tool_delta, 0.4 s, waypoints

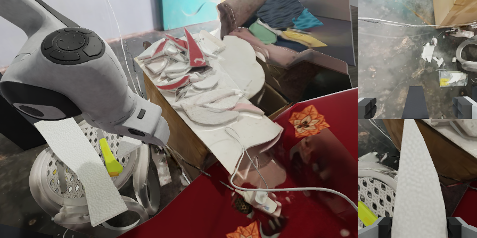R -118 391 260, 5 98 17, 95 1 -31, 54. L -588 181 759, -2 100 -2, 43 -1 -90, 78. Camera 492, 0 78 63, 100 0 0

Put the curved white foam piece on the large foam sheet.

R553604524495503559496
